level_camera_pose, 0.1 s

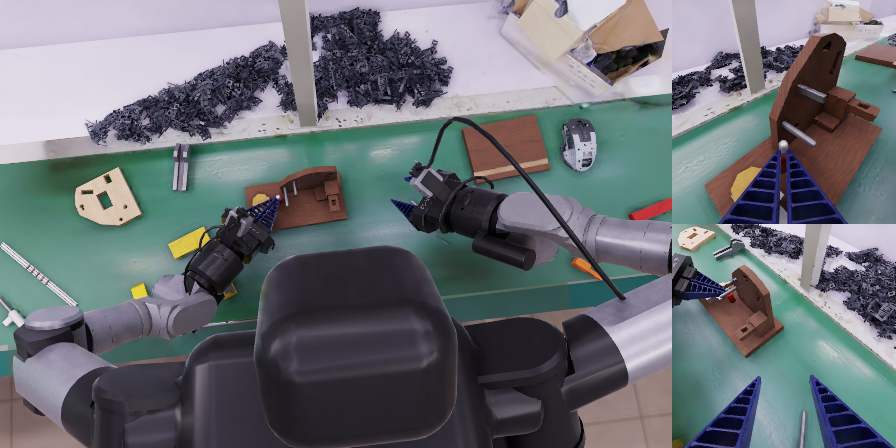R 130 1023 273, -66 63 41, 53 0 85, 51. L -129 1110 271, 57 26 78, 81 0 -59, 8. Camera 1159, 0 98 20, 100 0 0
R532756318434563541553500585051 L468778318557526578581500441008

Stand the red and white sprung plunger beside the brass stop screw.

R532756318434563541553500585050 L467779318557526578581500441000
